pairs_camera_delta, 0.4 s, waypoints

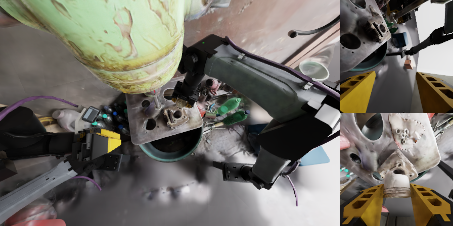R 54 -50 457, -17 46 87, 92 39 -2, 47. L -168 82 302, 88 3 47, 47 -3 -88, 78. Camera 551, -3 -37 -93

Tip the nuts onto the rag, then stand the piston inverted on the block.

R: position x=-37 y=+24 z=+1 rotation rx=-17.6 ry=+2.6 rz=+28.1 grip=-17 | L: position x=+0 y=+0 z=+0 grip=+1
